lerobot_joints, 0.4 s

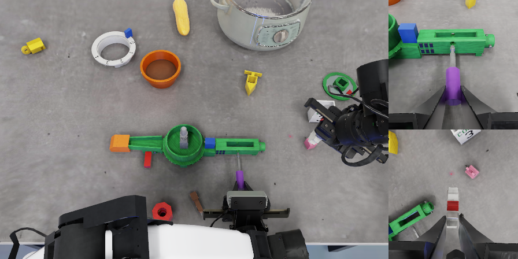R joints 8 73 64 -57 -5 42, 289 -248 151, 35 13 -93, -51 -81 -30, 12. L joints -82 129 84 -30 -62 -74, 221 -105 33, 87 3 -49, 4 -100 0, 15. Camera 4 -1 706, 46 0 -89, 3 -100 2
{"right_j1.pos": 7.6, "right_j2.pos": 73.2, "right_j3.pos": 64.0, "right_j4.pos": -56.7, "right_j5.pos": -5.2, "right_j6.pos": 42.1, "right_grip.pos": 13, "left_j1.pos": -81.6, "left_j2.pos": 128.7, "left_j3.pos": 83.8, "left_j4.pos": -30.2, "left_j5.pos": -62.0, "left_j6.pos": -74.0, "left_grip.pos": 17}

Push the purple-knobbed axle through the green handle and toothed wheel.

{"right_j1.pos": 11.8, "right_j2.pos": 80.8, "right_j3.pos": 67.3, "right_j4.pos": -56.8, "right_j5.pos": -11.2, "right_j6.pos": 63.3, "right_grip.pos": 0, "left_j1.pos": -81.6, "left_j2.pos": 128.7, "left_j3.pos": 83.8, "left_j4.pos": -30.3, "left_j5.pos": -62.1, "left_j6.pos": -74.0, "left_grip.pos": 0}
